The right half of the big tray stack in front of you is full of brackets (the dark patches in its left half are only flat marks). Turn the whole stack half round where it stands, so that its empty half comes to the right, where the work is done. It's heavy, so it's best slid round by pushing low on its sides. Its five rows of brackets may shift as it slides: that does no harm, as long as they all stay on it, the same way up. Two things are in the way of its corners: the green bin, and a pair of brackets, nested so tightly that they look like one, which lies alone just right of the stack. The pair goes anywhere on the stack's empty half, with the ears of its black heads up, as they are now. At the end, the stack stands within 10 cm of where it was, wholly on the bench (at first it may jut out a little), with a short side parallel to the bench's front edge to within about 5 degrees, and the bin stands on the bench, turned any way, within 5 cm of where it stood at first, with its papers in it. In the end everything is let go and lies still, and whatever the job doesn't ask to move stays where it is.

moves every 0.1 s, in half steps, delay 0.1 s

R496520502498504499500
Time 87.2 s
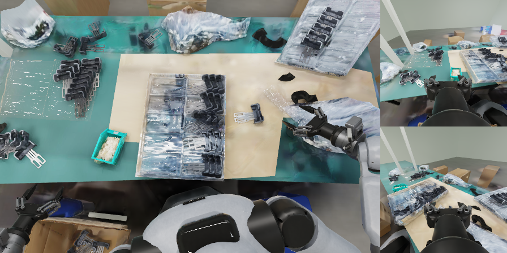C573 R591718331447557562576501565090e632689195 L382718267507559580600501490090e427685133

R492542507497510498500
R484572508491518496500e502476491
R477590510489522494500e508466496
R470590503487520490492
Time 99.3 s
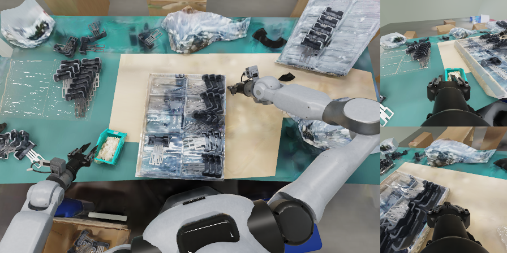C573 R545780386464583543589518541000e622663301 L399760311520567572596500473033e379669177

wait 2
L502514507
L503528515
L505540516
L503542515
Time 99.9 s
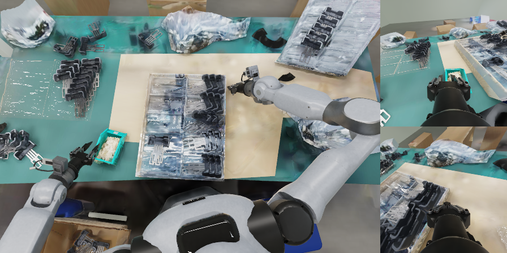C573 R545780386464583543590518541000e622663301 L399763314520566572596500473033e378668181

L505542514
L505542514
L503538512
L502536511
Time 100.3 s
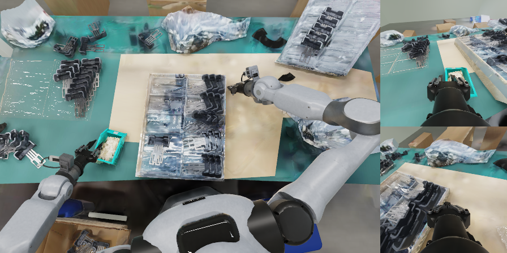C573 R545779386464583543590518541000e622663301 L401770317520566572596500473033e374664192

L499520504499502502467
L498508499499502502467
L498502499500500500479
hold
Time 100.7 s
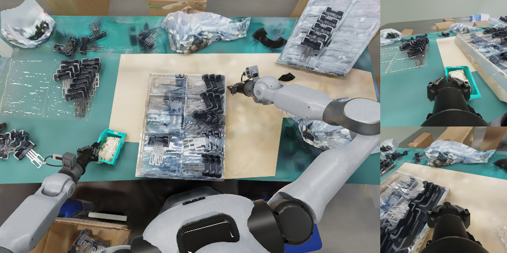C573 R545779386464583543589518541000e622663301 L401774319520567572596500473003e373663198

hold
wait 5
L497480498
L494462498
L471450498503494500498
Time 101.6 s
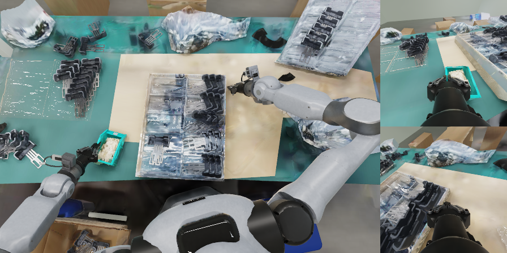C573 R545779386464583543589518541000e622663301 L400773316520568570596500473003e374664193

L452444501506492499498
L416464491504486501498
L390480486504482501498
L376490478503480500498
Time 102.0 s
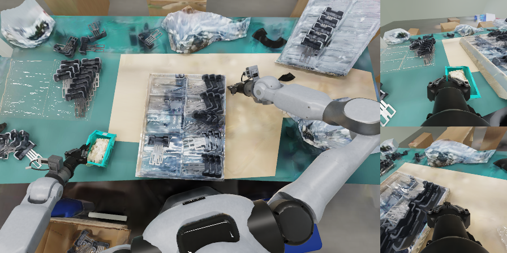C573 R545779386464583543589518541000e622663301 L388767314515568572598500479003e377667184

L374492477502478501498
L382490480503480502498
L393488482504482501498
L417488487504486501498
